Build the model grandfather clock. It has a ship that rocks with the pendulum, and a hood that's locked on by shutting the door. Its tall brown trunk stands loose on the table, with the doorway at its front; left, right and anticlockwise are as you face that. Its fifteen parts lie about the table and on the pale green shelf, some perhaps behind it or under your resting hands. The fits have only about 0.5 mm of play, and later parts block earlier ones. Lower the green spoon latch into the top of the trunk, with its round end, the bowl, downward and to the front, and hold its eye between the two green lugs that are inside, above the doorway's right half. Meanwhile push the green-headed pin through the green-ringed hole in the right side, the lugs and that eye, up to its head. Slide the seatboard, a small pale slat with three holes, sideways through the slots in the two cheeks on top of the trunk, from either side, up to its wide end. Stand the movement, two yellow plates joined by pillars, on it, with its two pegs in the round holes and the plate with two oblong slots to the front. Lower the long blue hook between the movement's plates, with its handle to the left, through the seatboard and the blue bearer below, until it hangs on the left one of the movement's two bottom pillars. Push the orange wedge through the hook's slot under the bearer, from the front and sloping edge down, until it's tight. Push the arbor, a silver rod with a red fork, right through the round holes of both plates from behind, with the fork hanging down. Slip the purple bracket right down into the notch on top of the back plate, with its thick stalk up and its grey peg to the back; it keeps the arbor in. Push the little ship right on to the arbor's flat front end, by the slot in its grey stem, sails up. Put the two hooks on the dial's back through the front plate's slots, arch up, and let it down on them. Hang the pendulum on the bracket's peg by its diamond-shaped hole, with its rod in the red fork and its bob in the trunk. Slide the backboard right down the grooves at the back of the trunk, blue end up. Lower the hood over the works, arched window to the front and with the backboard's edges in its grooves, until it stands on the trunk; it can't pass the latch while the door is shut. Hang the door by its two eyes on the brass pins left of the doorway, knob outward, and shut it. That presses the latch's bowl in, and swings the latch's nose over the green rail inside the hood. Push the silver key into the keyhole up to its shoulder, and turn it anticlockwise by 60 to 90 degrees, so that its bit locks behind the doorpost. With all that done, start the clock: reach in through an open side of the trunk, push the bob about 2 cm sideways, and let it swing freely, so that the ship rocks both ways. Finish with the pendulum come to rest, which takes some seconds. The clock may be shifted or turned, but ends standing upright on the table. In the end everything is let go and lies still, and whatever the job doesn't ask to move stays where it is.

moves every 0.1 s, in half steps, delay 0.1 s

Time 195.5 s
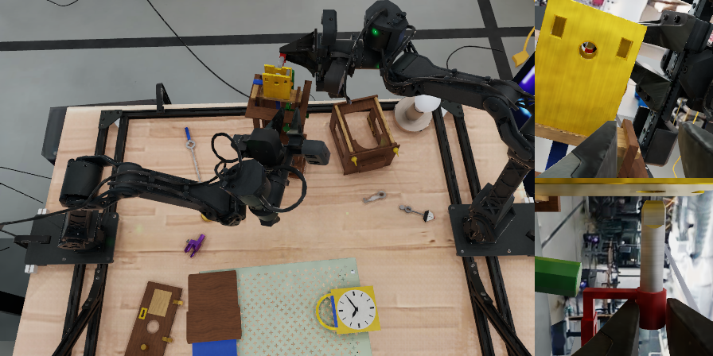C566 R498667388400503505497400498011 L506675360522495597594473478026

R495500474
R497500481
R497502486
R497500486
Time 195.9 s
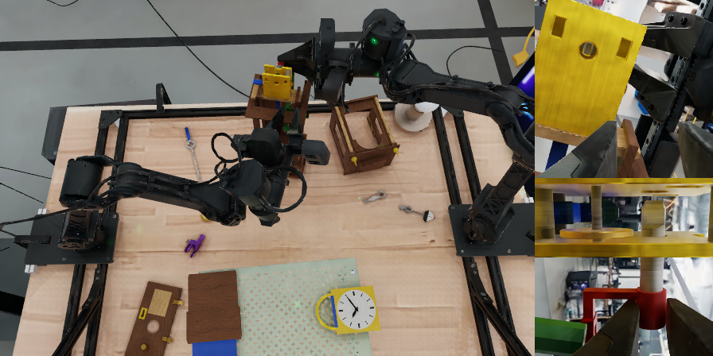C566 R497667384400503505497400498012 L506675360522495597594473478026

R497500490
R497498490
R499498493
R499500493
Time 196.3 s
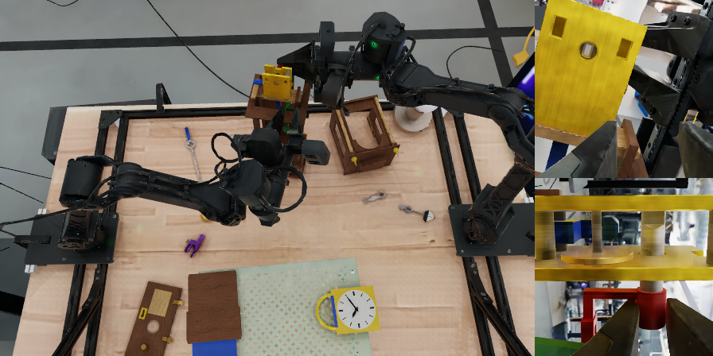C566 R497667382400504506496400498012 L506675360522495597594473478026

R498498495
R497502497
R499500497
R500502496
